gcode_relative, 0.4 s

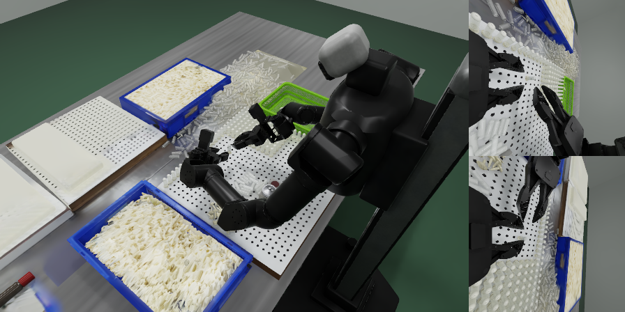R 479 -35 90, 75 19 -63, 22 -97 -2, 30. L 503 28 69, 14 -85 -50, -99 -16 0, 35. Camera -124 772 1075, 41 -55 -73, -80 -60 0

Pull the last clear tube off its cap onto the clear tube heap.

T1 G91 G1 X5.3 Y-3.2 Z0.2 A-0.4 B-0.6 C0.2 S30.2
T2 G91 G1 X0.0 Y0.0 Z0.0 A0.0 B0.0 C0.0 S35.6
